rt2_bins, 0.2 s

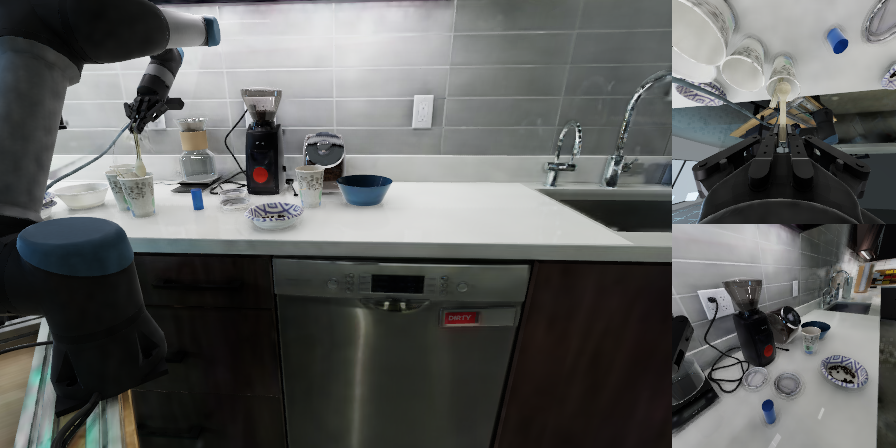R 549 -139 241, -49 50 -71, -72 -70 0, 10. Camera -548 -57 310, 78 -52 -35, -56 -83 -1

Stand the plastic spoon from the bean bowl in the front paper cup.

0 128 128 96 128 128 128 255
